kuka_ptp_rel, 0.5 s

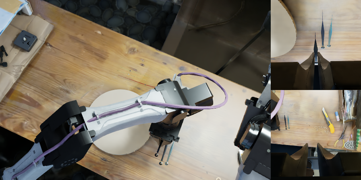R joints -10 86 111 -87 -5 -9, 280 -268 322, 48 1 -88, 1 -100 -1, 17. L joints -47 131 112 -69 1 -45, 271 -99 61, 0 -2 -100, -2 -100 2, 5. Camera 20 -113 1111, 33 12 -94, 35 -94 0

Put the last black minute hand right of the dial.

R: GRIP(15.9)
L: PTP_REL {A1 -0.05, A2 0.53, A3 -3.31, A4 3.71, A5 -0.22, A6 0.20}
L: GRIP(0.0)
